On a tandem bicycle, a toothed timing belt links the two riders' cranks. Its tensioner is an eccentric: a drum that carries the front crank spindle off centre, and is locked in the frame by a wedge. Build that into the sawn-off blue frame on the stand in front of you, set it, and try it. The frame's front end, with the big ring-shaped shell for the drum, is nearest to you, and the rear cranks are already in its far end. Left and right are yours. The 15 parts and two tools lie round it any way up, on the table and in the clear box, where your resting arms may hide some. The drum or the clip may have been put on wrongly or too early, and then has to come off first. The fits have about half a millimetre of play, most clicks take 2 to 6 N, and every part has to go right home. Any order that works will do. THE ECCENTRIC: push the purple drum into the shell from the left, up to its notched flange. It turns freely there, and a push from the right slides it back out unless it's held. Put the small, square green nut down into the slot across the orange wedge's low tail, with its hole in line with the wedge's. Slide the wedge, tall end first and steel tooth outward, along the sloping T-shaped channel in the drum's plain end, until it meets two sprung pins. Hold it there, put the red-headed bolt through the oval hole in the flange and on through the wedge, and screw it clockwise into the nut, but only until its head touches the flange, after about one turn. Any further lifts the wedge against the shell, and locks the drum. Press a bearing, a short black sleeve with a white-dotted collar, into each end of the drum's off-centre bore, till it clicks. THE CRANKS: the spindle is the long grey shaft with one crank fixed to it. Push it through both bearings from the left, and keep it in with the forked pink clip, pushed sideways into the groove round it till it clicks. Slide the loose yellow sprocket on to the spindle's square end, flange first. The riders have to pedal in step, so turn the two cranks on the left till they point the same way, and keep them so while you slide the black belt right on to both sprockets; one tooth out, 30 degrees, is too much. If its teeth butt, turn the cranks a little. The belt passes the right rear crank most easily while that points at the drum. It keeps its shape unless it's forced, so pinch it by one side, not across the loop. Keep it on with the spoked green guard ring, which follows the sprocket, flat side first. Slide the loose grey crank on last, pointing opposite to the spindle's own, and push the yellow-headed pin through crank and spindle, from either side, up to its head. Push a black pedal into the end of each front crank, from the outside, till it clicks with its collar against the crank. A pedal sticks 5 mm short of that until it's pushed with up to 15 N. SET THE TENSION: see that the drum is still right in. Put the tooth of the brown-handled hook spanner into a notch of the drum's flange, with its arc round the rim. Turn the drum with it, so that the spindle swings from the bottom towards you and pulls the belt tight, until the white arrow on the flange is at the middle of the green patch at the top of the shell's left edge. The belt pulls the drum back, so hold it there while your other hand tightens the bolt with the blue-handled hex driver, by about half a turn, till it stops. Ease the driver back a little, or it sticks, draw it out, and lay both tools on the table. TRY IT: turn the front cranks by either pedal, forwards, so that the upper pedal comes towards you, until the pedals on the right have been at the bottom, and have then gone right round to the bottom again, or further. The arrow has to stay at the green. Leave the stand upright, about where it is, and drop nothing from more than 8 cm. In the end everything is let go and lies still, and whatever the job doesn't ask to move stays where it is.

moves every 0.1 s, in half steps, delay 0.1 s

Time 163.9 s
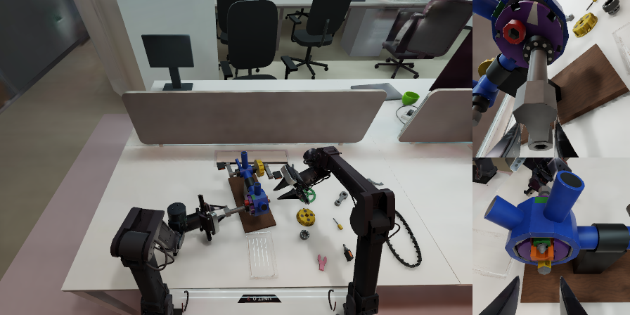C548 R535681366417552477473499596035 L492698360589517543519572433027

L504498501
hold
L500500500500500502473
L500500500500500502473
L502498500502500500483
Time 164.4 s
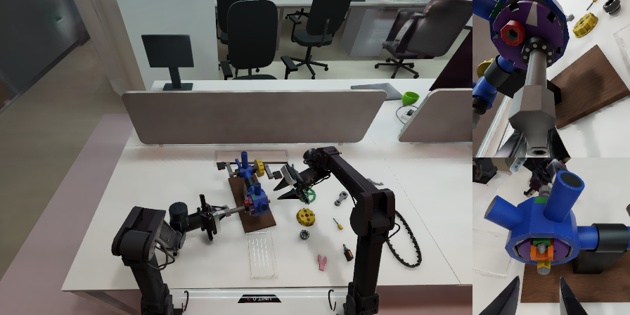C548 R535681366417552477473499596035 L493698360589517543519572433017

L500498500502500500483
L500498500502498500483
hold
hold
hold
